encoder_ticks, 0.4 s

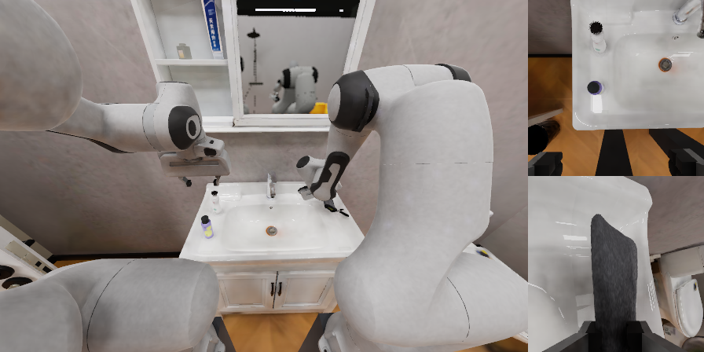R joints 2 30 -8 -125 -67 148 107, 545 -319 51, 13 -56 -82, -15 -83 54, 15. L joints -1 -39 1 -159 0 121 44, 333 215 304, 2 -1 -100, 1 -100 1, 78. Camera -98 25 612, 83 -3 -55, -3 -100 0
2066,2389,1962,628,1281,3734,3268,15,2037,1610,2057,243,2050,3425,2550,78

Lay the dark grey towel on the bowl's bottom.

2071,2361,1962,600,1287,3719,3266,0,2037,1610,2057,243,2050,3425,2550,78
